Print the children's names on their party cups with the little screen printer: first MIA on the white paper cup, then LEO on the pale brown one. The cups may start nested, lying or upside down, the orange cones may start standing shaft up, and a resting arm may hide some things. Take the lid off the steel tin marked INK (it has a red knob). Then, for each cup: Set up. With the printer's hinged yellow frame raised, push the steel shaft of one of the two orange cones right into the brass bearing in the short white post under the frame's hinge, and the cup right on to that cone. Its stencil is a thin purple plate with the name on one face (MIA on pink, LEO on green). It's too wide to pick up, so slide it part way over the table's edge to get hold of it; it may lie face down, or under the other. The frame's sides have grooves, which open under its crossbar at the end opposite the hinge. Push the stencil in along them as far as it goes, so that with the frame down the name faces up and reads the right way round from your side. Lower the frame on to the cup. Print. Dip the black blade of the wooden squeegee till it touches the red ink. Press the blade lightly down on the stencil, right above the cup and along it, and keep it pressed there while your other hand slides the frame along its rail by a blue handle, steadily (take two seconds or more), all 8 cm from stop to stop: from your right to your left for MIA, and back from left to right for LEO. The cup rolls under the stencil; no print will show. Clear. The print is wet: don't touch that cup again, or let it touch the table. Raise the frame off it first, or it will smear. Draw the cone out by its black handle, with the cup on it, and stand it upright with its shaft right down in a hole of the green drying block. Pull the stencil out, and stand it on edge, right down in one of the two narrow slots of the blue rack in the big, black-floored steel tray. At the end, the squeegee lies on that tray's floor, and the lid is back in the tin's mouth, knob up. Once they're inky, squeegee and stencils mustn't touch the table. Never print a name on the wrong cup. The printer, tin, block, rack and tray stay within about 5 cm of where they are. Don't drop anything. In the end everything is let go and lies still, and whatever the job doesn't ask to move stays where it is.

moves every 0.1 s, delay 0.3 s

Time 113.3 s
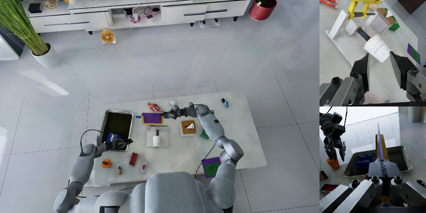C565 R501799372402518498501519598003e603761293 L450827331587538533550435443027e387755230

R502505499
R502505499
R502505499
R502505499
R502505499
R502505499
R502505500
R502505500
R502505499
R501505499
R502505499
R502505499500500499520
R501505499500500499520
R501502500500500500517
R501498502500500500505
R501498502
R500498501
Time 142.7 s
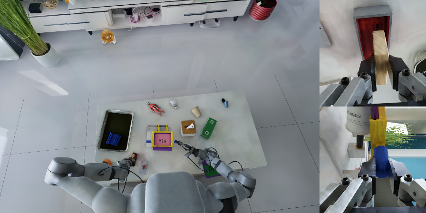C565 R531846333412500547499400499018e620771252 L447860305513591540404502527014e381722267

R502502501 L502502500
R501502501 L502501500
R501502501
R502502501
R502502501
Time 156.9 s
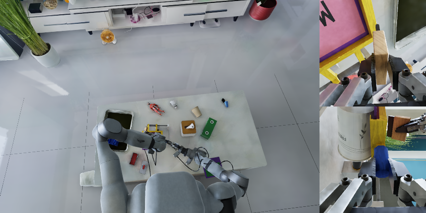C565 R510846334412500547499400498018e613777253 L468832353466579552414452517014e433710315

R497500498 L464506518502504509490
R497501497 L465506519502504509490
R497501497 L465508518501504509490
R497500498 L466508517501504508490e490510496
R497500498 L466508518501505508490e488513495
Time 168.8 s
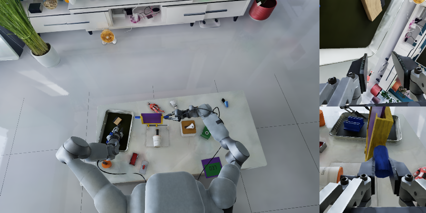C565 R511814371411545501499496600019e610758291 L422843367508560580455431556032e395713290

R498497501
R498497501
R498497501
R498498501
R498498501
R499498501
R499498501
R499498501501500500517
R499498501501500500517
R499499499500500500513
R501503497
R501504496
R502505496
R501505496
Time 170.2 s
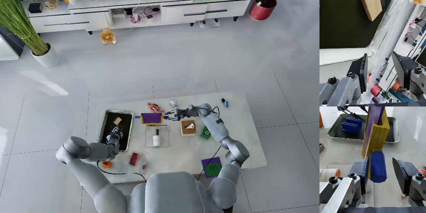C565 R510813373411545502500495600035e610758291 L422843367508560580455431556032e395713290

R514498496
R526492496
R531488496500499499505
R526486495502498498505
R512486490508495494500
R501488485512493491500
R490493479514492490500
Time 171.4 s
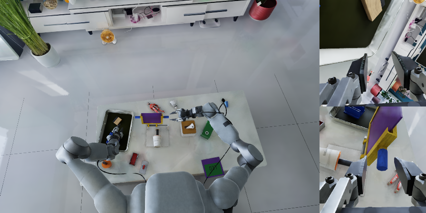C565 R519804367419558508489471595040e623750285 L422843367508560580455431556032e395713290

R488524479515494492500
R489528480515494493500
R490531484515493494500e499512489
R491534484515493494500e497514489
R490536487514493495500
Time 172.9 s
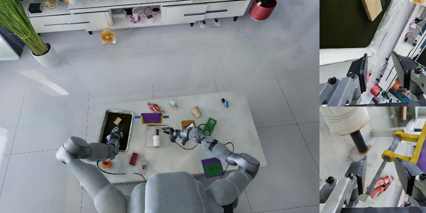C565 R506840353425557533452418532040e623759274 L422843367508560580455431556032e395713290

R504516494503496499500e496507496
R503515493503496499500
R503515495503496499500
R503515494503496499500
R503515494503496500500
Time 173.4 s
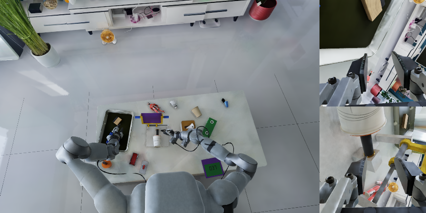C565 R506845352422554531450416520040e621761274 L422843367508560580455431556032e395713290

R503514494502496500500
R504513495501497499500
R503509497
R502506497
R501506497
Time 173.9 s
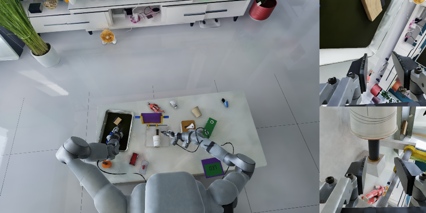C565 R507850350419551529450414511040e619763274 L422843367508560580455431556032e395713290

R502506497
R502505497
R502505497
R502505496
R502506496
R502506496
R502506496
R502505497
R502505497
R502505497
R502505497
R491511500
R482516503
R483514502
R490513504
R492514505
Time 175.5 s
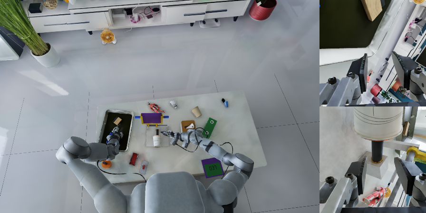C565 R504852351419551528450414510040e617764275 L422843367508560580455431556032e395713290

R489512503
R493509502
R496508502
R496507502
R495507501
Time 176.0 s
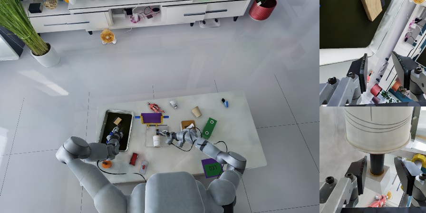C565 R497856353419551528449414510040e610768278 L422843367508560580455431556032e395713290

R496507502
R496508501
R497507501
R499505500500500499460
R501504500500500499460
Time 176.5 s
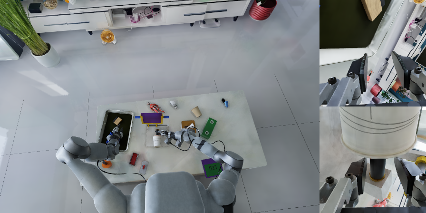C565 R494858354419551528449414510040e607770279 L422843367508560580455431556032e395713290

R501504499500500499471
R499501499500500500480
R499501499500500500481
R499501499500500500481
R499501499
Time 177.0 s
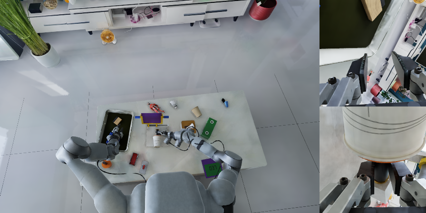C565 R494859354419552528449415510020e606770280 L422843367508560580455431556032e395713290

R499501500
R500500500
R500500499
R500499491
R500498482
R500497476
R500496475
R500485475
R500474476
R509469487498505504490
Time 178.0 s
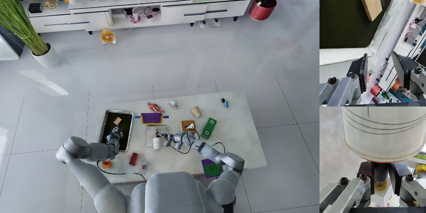C565 R494858347420552529449415510020e611769276 L422843367508560580455431556032e395713290

R518470496496510507490
R529479501494512508490
R529481504494512509490
R530483507494513509490
R529483507494513509490
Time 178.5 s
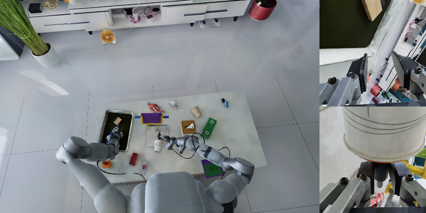C565 R499847343419548534455412518020e620765269 L422843367508560580455431556032e395713290

R529483508494513509490e514494477
R529483508494513509490e513494478
R530483509495513510490
R530484509495513509490
R530485510494513509490
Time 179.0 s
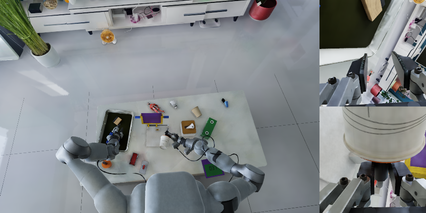C565 R513838347422539549477409535020e628761259 L422843367508560580455431556032e395713290

R528484510494512510490
R529485511494512509490
R530486510494512509490
R530486511495512510490
R530488511495512510490
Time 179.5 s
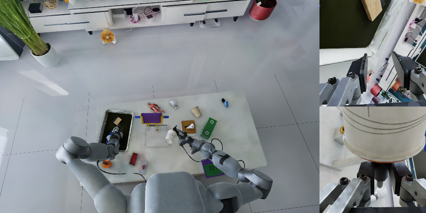C565 R528829352429531563503412547020e634756252 L422843367508560580455431556032e395713290

R530490511494512510490
R530490512494511510490
R531492512494511510490
R533493513494512510490e503497488
R533496512494512510490e502499488
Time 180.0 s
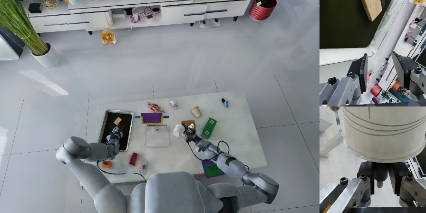C565 R543823359439526575529419551020e637752247 L422843367508560580455431556032e395713290

R533498511493512511490
R533501511493512511490
R535503512494512510490
R535505512494512511490
R535507511494512511490
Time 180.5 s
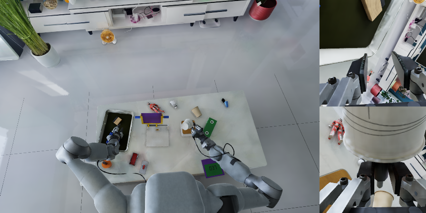C565 R558820365452523584555434550020e639751243 L422843367508560580455431556032e395713290

R533509510494511511490
R532511509493511511490
R533513509493511510490
R533513509494511510490e494510492
R533514508494511511490e493511492
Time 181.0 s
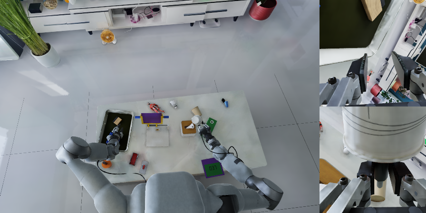C565 R575822371466524591577452542020e638751240 L422843367508560580455431556032e395713290

R534515508494512511490
R534515508494511511490
R532515507494510511490
R533514507495511511490
R531513507495510510490
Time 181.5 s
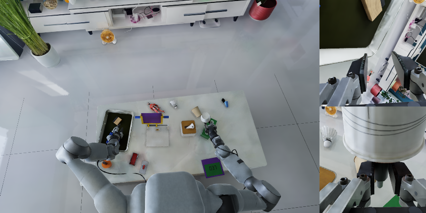C565 R591828376479529593592474529020e636755238 L422843367508560580455431556032e395713290

R520509504497506506490
R518504504498505505490
R516504504498505506490
R516504504498505505490
R513504503498504504490
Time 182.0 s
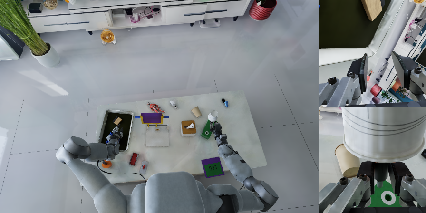C565 R605834379489534594598491515020e634758238 L422843367508560580455431556032e395713290

R509502503499502503490
R506504502e495506498
R503506501e494508498
R501508499
R501508499
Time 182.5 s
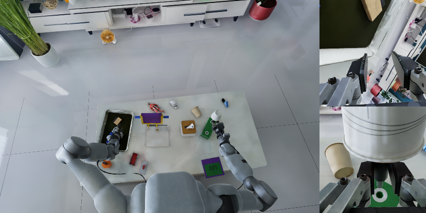C565 R611836380492535593600499509020e633759238 L422843367508560580455431556032e395713290

R501507500
R500505500
hold
hold
hold
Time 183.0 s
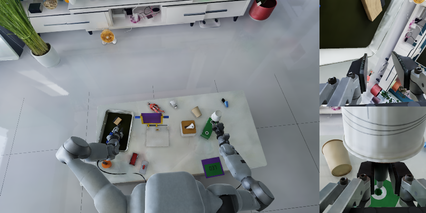C565 R611839380493536593600499508020e631762238 L422843367508560580455431556032e395713290

hold
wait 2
R499502499499500501490
R498504497
R499506498
R499508498
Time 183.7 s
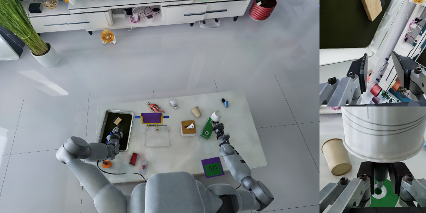C565 R611840380492536593600499509020e631762238 L422843367508560580455431556032e395713290

R500509499
R501508501
R501508501
R501508501
R500505501
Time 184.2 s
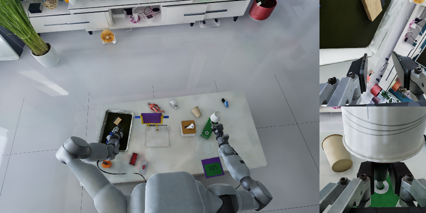C565 R611843379492536593600500509020e630763238 L422843367508560580455431556032e395713290

R500502500
hold
hold
R500504500 L508487502495502499500
R500508500 L515474503491505497500
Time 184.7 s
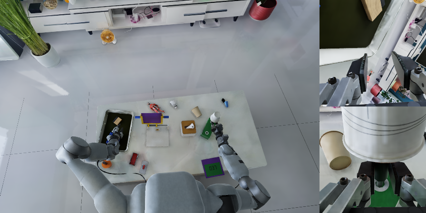C565 R611845380492536593600500509020e628765239 L422843367508560580455431556032e395711290

R500510500 L516466508493505497500
R501510500 L515468506492504497500
R501510500 L519469504490505496500
R501509500 L518468507492505497500
R500505500500501500517 L518469508492506497500
R500502501500501500517 L521470506490507496500
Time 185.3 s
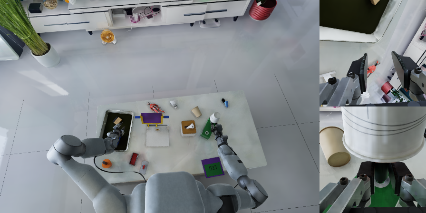C565 R611849380492536593600500509020e626767240 L430831367519572567457445571032e393696287

R500501500500500500515 L518471509492506497500
R501499492499500500505 L518471510492506498500
R502499483 L521471509490507497500
R502499482 L519472512493506497500e507484500
R501498482 L518473512493506498500e508487503
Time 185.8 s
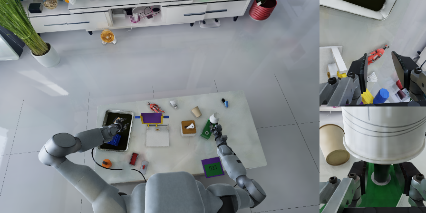C565 R611850380492536593600500508036e626768240 L439820368528580552462460583032e395683285

R502496480 L522474509490507497500
R502497483 L519476512493506498500
R501498481 L517478512494506498500
R501495478e505492483 L519479507491507498500
R501498484e503495486 L523474512490507498500
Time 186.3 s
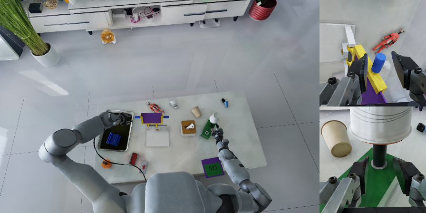C565 R612849370492537593600500508036e629764234 L451807371539586532471478593032e400675288

R500500493 L523474513490507498500
L524477512490508497500
L524480511490508497500
L523482511491507498500
L520485510492506498500
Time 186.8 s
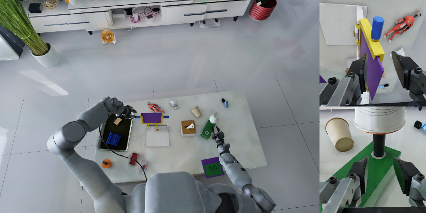C565 R612848365493537593600500508036e631761229 L461797372545589511482497598032e409672294

L516489508494505499500
L509495506497503500500
L509496505497502499500
L509497502496502499500
L510497504497502499500
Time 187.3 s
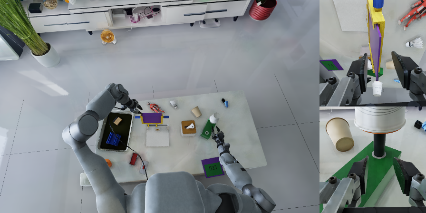C565 R612848365492537593600500508036e631761229 L471790375548588493494512599032e419675303

L509497503498502499500
L508497503498502500500
L509497502497502500500
L509497502497502499500
L507499502
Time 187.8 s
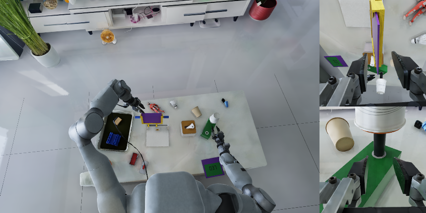C565 R612848365492537593600500508036e631761229 L474789375548586486497517598032e423678306

L504500502
L503499501
hold
hold
hold
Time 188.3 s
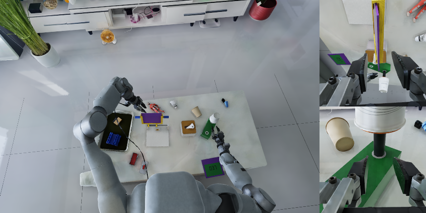C565 R612848365492537593600500508036e631761229 L477788376549586483499520598032e426680308

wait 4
L507512498
L512521497499501500500
L511520494
L509515497
L507513499
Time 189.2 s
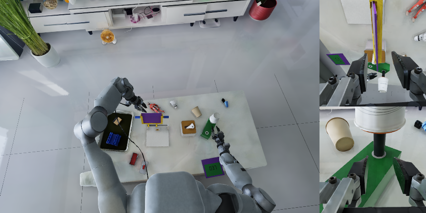C565 R612848365492537593600500508036e631761229 L479790376549586483499520598032e427681308

L508513497
L506509497
L505507498e495508500
L504507499e494508500
L504507499
